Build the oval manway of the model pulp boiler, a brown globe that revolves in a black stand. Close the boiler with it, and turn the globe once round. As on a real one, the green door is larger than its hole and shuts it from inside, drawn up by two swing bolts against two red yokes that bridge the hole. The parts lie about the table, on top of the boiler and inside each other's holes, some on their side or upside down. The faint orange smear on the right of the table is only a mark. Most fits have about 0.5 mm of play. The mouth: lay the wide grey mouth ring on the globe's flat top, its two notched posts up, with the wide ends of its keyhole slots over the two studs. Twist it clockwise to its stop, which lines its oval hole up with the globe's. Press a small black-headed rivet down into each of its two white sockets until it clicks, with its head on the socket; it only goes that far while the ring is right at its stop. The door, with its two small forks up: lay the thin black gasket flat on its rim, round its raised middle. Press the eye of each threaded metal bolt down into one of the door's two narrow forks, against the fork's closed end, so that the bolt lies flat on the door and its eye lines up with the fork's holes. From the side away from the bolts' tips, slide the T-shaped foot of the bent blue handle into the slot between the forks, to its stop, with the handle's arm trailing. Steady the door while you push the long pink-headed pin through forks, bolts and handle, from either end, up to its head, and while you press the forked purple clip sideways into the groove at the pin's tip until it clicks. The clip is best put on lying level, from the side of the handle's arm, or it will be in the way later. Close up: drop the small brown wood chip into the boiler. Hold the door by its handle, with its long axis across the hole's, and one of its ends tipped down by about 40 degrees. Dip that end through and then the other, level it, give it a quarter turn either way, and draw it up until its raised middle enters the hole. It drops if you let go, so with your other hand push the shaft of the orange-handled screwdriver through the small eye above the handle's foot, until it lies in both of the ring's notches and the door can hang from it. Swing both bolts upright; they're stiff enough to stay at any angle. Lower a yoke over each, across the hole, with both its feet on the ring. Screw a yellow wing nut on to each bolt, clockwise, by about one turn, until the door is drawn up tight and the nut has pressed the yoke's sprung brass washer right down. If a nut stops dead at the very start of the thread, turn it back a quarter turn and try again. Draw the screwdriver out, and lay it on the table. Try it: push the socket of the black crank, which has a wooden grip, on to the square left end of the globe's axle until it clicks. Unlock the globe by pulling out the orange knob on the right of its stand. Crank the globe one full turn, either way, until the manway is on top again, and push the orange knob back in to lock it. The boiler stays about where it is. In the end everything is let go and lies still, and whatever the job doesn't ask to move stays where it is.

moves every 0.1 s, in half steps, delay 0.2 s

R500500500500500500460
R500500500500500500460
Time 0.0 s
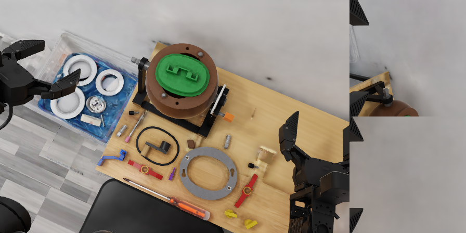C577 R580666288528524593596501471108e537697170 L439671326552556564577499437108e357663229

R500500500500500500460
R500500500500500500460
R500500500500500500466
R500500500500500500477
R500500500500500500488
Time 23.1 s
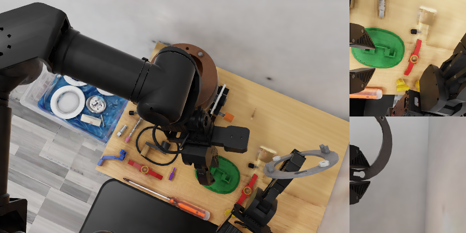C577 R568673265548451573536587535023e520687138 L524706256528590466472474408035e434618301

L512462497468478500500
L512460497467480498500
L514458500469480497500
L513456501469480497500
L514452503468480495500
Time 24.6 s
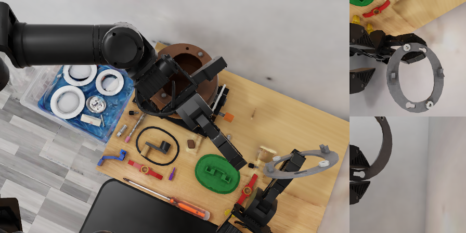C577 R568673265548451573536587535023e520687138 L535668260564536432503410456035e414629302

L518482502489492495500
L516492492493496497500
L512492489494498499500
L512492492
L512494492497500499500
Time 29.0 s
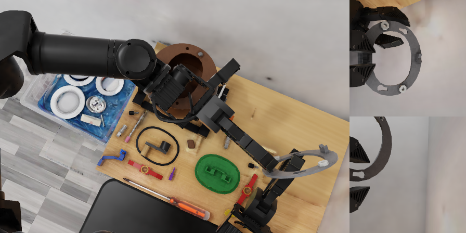C577 R568673266548451573536587535044e520687138 L548659257574517435501403475020e418633302

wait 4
L494492523
L485486546
L480490557517500496490
L475498548533504495490
L472496541539508493490
L473494542538508492490
L473494542538506492490
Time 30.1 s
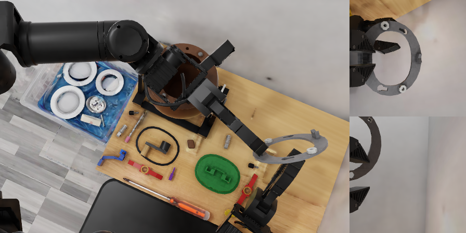C577 R568673266548451573536587535044e520687138 L543658267572526435497408461020e416629302

L470494542539506493490
L470492537537508494490
L471492536537510494490
L471494536538512496490
L470492537538512496490
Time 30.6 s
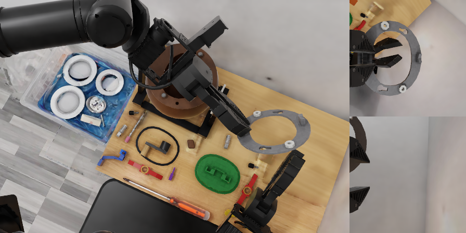C577 R568673266548451573536587535044e520687138 L536658277569543442488428432020e411621301

L469490536538512499490
L469492536538512499490
L465492538539512500490
L459496540537512502490
L454496543534510504490
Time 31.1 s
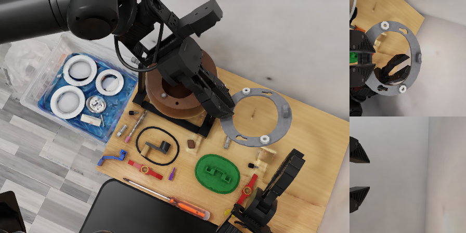C577 R568673266548451573536587535044e520687138 L528658286564559452479453414020e408615300

L448502547529508507490
L455502540523506506490
L455506540519502507490
L449510542519502507490
L445510547517500508490
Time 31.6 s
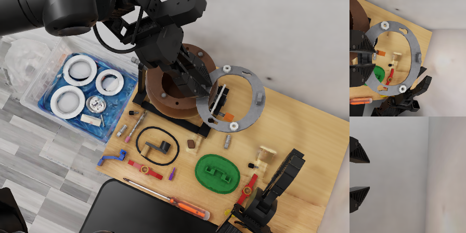C577 R568673266548451573536587535044e520687138 L515658298558575467472479406020e401609297

L461506528511500505490
L462506530511500505490
L452508540514502507490
L451508542514500507490
L464506529511500505490
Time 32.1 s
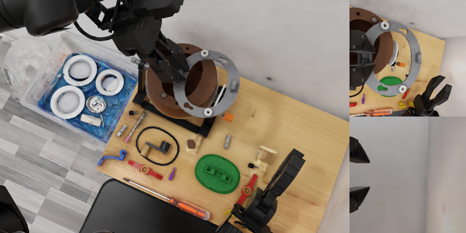C577 R568673266548451573536587535044e520687138 L503660308553582476472490404020e394608294

L476516518507500503490
L483524514507500503490
L483528511
L488524508503500501490
L490520507
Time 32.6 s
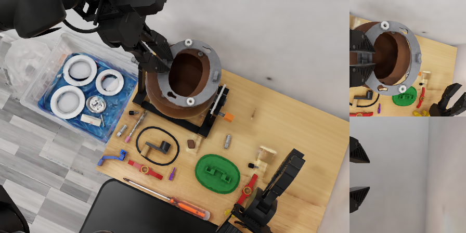C577 R568673266548451573536587535044e520687138 L496663315549585483472497404020e390608293

L492516506501502502490
L492514506502500503490
L494512506
L494512506
L494512506503500501490
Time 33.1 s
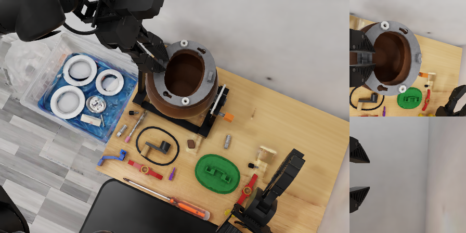C577 R568673266548451573536587535044e520687138 L494667316548586485472499404020e389610292

L495510503
L498506501
hold
hold
hold
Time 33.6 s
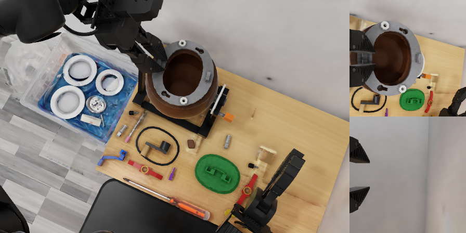C577 R568673266548451573536587535044e520687138 L493669317548587486472500404020e388610292

L500504500
L499508498501500502490
L499512498
L499514498
L501510497
L501510497
L500512500
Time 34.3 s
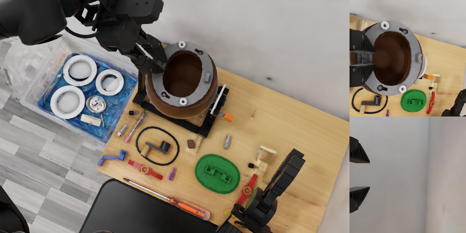C577 R568673266548451573536587535044e520687138 L493671317547587486472500404020e388611292

L500512500
L500506500
hold
hold
hold
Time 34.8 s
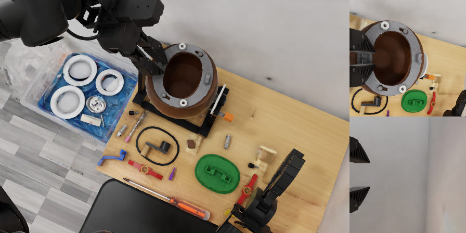C577 R568673266548451573536587535044e520687138 L493673317547587486472500404020e388612292

L499502503500506500490
L500502507500516500490
L504502509498520501490
L506502508498520501490
L504502509500518500490
L504502509500518500490
L503502505498512501490
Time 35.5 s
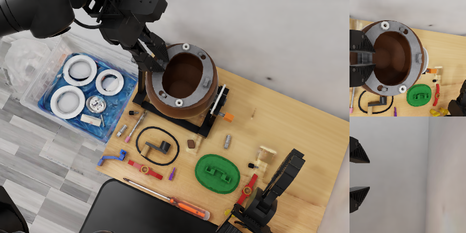C577 R568673266548451573536587535044e520687138 L493673319545587479458500409020e391612294

hold
hold
hold
hold
L501500502502500499514
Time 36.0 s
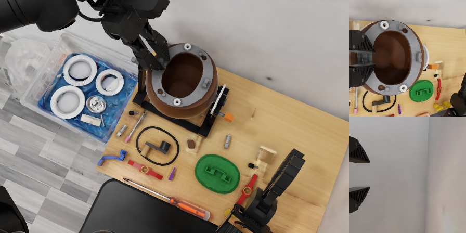C577 R568673266548451573536587535044e520687138 L493673320543587476452499412020e393612295

L501500502502500499511
L500500500500500500509
hold
L487472506
L475446512
L456464506503500486500
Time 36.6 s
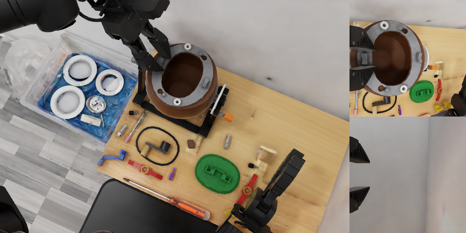C577 R568673266548451573536587535044e520687138 L493673320543587476451499413029e392612294

L442496489502500474500
L443514480500502478500
L451522473497500478500
L448526470495498472500
L456526477495498479500
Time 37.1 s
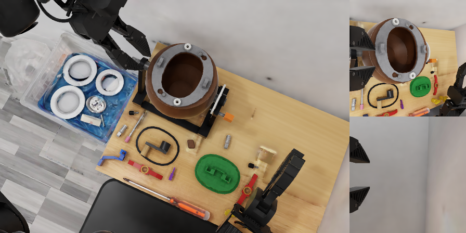C577 R568673266548451573536587535044e520687138 L481669319555580476451508413029e378617286

L472536476491492480500
L477548470485486474500
L476564468477480477500
L486560468478480478500
L488554472479480480500
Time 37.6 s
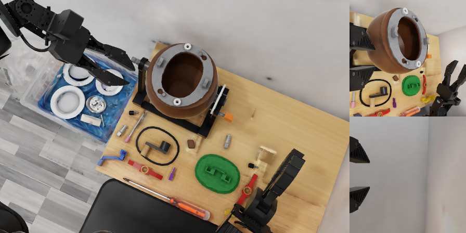C577 R568673266548451573536587535044e520687138 L473678313574564476461511409029e364627274

L485550474478476481500
L482552476481474482500
L482556476484472484500
L482564476491476490500
L483568475495480496500
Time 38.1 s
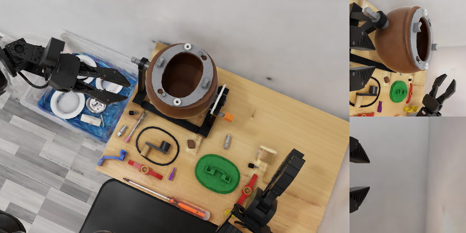C577 R568673266548451573536587535044e520687138 L470691308588545485483501401029e357633264

L487564480499484498500
L493540486499490498500
L494534492
L498532497501496502500
L495536496
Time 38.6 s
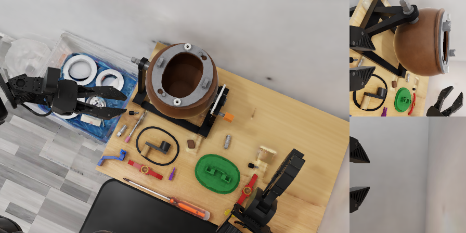C577 R568673266548451573536587535044e520687138 L467704304591541498498499400029e356634260

L497526495500498500500
L498522497
L498518497500498500500
L499514498
L499514498500498500500
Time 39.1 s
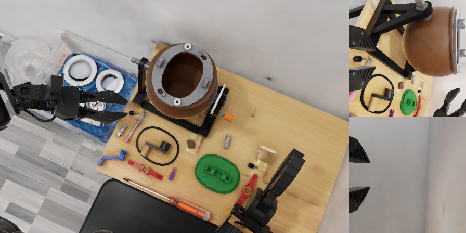C577 R568673266548451573536587535044e520687138 L466712303591541500501500400029e357635264

L500514500
L499514498
L500508500501498502500
L498504501
hold
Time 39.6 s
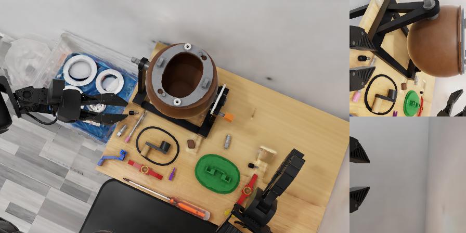C577 R568673266548451573536587535044e520687138 L466715302591542502502500400029e359636265

hold
hold
L506506501
L510514501500502500500
L512518499
L506510501
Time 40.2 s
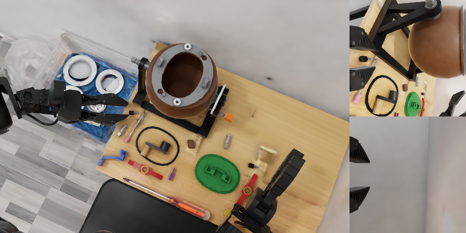C577 R568673266548451573536587535044e520687138 L466716303591542503503501400029e359636266

L504508499
L506510498500502500500
L507512500
L506514501
L507512500
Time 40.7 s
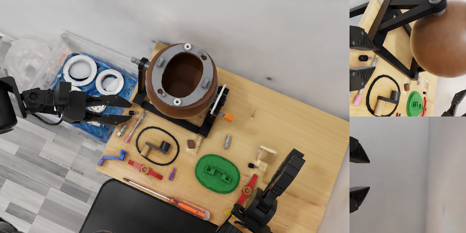C577 R568673266548451573536587535044e520687138 L468719302591542501501501400029e362637270

L504508499
hold
hold
hold
hold
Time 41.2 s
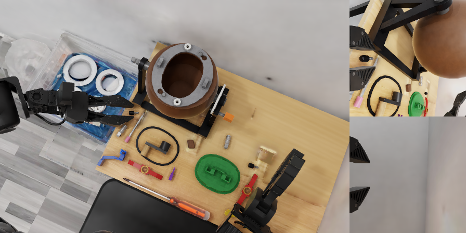C577 R568673266548451573536587535044e520687138 L469721302591542501501501400029e363637272

L500500500500502500470
L500500500500502500470
L500500500500500500479
L500498500500500500489
L500498500500500500489
L500498500500500500489
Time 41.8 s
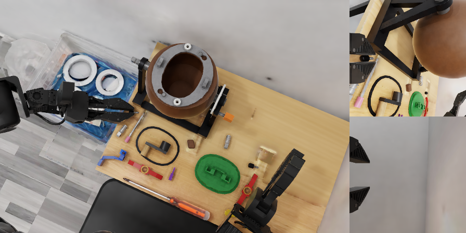C577 R568673266548451573536587535044e520687138 L469721302591542500500500400012e363637271

L500468500
L500438500
L519430478512514497490
L534440450524526496490
L539448440525530498490
L536448439526530499490
L537446441528530498490
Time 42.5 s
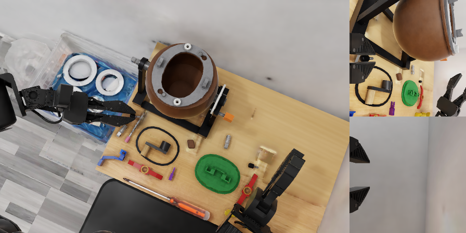C577 R568673266548451573536587535044e520687138 L472710297590542495491508401012e358635265

L536446439527530497490
L536446442528530498490
L534448446527530501490
L532446454527528504490
L529446464529528507490
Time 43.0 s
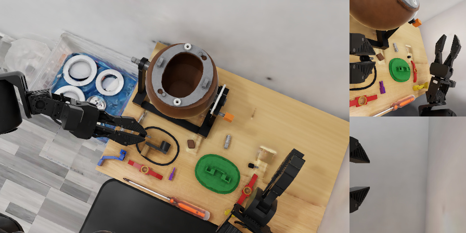C577 R568673266548451573536587535044e520687138 L481697280586546480462533413012e357634263

L525444473528528510490
L522446483528528513490
L520448494528526517490
L517446500528524520490
L516446506528522520490
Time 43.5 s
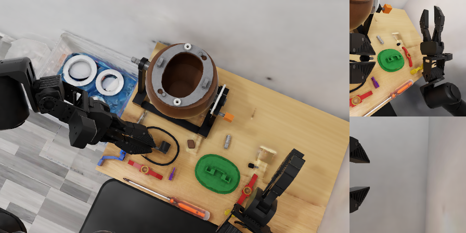C577 R568673266548451573536587535044e520687138 L486686272574561472439545435012e360631268

L514448510528522520490
L513450513528522520490
L513450515529520522490
L513452520529520522490
L515454522531520520490
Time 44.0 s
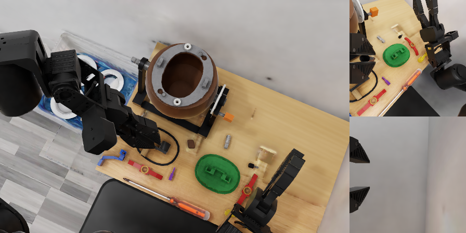C577 R568673266548451573536587535044e520687138 L489674274555580475419543460012e371621281

L516460530529518519490
L516464535529520519490
L517470544529520519490
L519476550531518518490
L520484561532518515490
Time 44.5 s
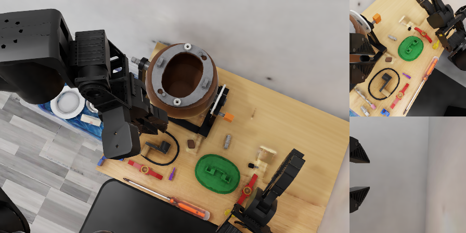C577 R568673266548451573536587535044e520687138 L492665281534593490406533486012e386608290

L519490567532518515490
L518496570531516513490
L519498571531516513490
L512498547518510509490
L512500547517510508490
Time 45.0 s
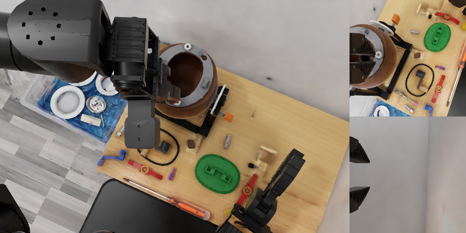C577 R568673266548451573536587535044e520687138 L497662297521597513403520510012e400600294

L515500565527514511490
L511502548520510508490e531480499
L514504546517508508490
L518506563521512510490
L519508564518512509490
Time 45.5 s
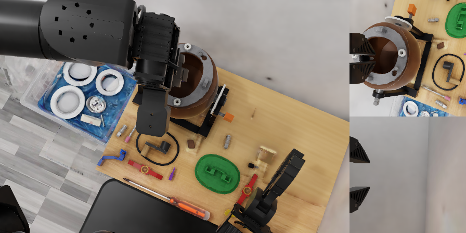C577 R568673266548451573536587535044e520687138 L500662309516595528403510522012e408596295

L510506537511504505490
L511510527
L515514529
L513516530501502502490
L511514524
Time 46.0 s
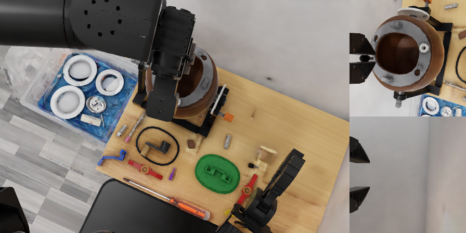C577 R568673266548451573536587535044e520687138 L504664322514591539404502529012e415595295

L511512519
L508508516
L506506513
L505506511
L505508511503500501490
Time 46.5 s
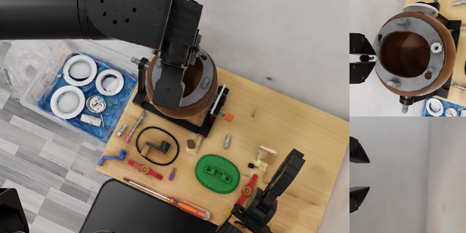C577 R568673266548451573536587535044e520687138 L507667327513591539405501530012e419597296

L505506511
L506506508
L503504505
L501502502
hold
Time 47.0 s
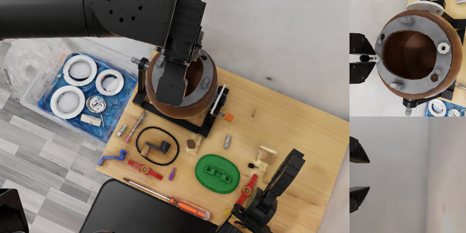C577 R568673266548451573536587535044e520687138 L508668329513591540405501530012e420597297

hold
L500504500
L500508500
L499510498
L499510498
L500514500
L500516500
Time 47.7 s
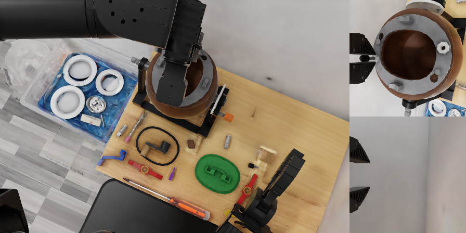C577 R568673266548451573536587535044e520687138 L508669330513591540405501530012e420598297

L499516498
L498516501
L498516501
L498516501
L498512501
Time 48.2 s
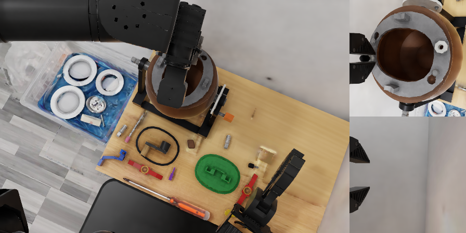C577 R568673266548451573536587535044e520687138 L508672330513591540405500530012e420599297

L499508498
L499508498
L500508500
L500508500
L499508498
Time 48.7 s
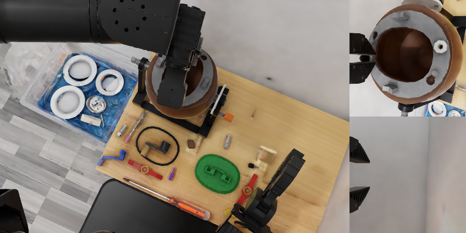C577 R568673266548451573536587535044e520687138 L508673330513590541405501530012e420599297

L499508498
L500508500
L500508500
L499508498
L499508498
L500508500
L500508500
L499508498
L499508498498502501519
L500508500498502501519
L497506499498500501516
L498502501500500500507
L498478501
L497454502
L522450483495498489500
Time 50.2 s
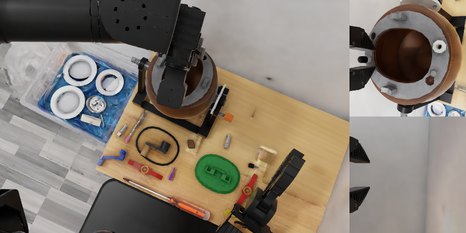C577 R568673266548451573536587535044e520687138 L508674329513591540405500531029e420599297

L545464463487498477500
L541478460488498479500
L539480462488498479500
L546478454485500474500
L539480462488500479500
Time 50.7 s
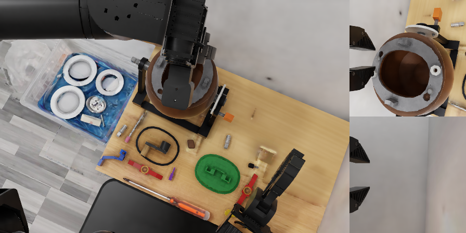C577 R568673266548451573536587535044e520687138 L515665323525591533405515529029e419598297

L538482460487498480500
L545478453484498477500
L539480462488498479500
L540482459485500478500
L543484449482498476500
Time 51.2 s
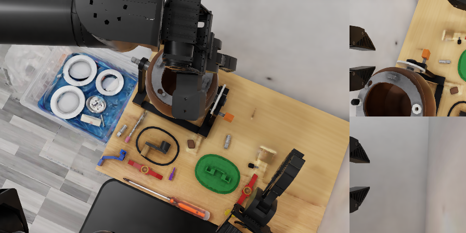C577 R568673266548451573536587535044e520687138 L525660313541588523410536525029e417599297

L532488462487498480500e493500500
L529494457482498481500e491506501
L531498450475496478500
L529508439471498478500
L524514438469498480500
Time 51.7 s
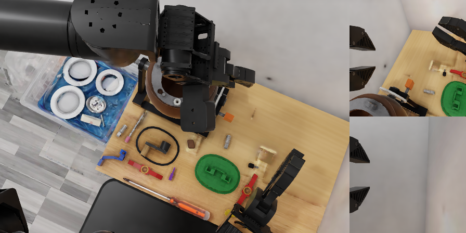C577 R568673266548451573536587535044e520687138 L536656300560580510420558515029e415602298

L516520441468496481500
L511526442466496482500
L507532442466496485500
L504534445464496486500
L503530447464494486500
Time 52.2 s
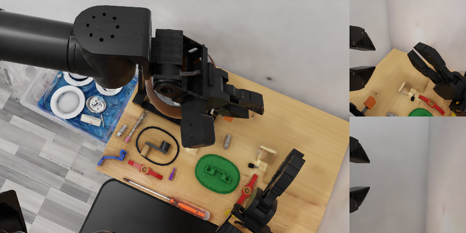C577 R568673266548451573536587535044e520687138 L542660285573567491432573493029e411612300

L502530453464492486500
L500528457465492487500
L498526461466490489500
L495522465466488489500
L493522468466486489500
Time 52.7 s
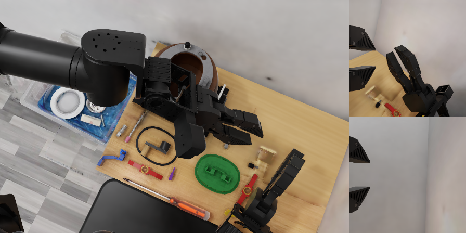C577 R568673266548451573536587535044e520687138 L543666274582553478443575468029e407623300

L492520474466484489500
L490518475466484492500
L493520478467482493500
L494522480467482493500
L495532482466480496500
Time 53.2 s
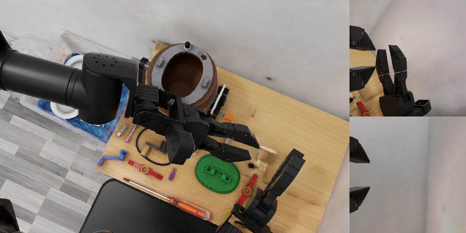C577 R568673266548451573536587535044e520687138 L543671267591535477459565436029e401635298

L497538485467480498500
L502546484468480502500
L505552487467478505500
L512562485470478508500
L515570487471480510500
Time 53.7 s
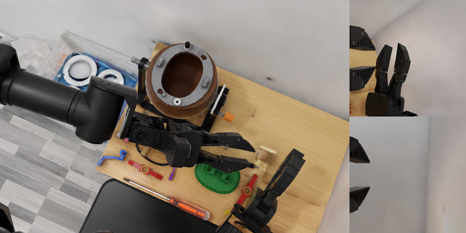C577 R568673266548451573536587535044e520687138 L543678265595527485474546415029e399644296

L519574492472480512500
L519576497473480513500
L511552495484488508500e525520498
L513550498484486508500e527520497
L516556499481484511500
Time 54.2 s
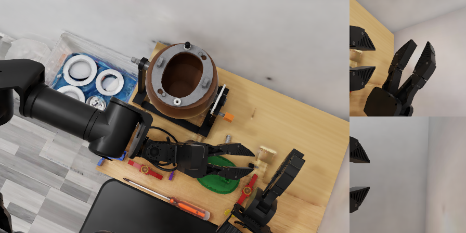C577 R568673266548451573536587535044e520687138 L547695262594533496490519402029e406655294

L513550494482488510500
L509540499490492507500
L508534502493494504500
L504532499494496502500
L504526499494496502500
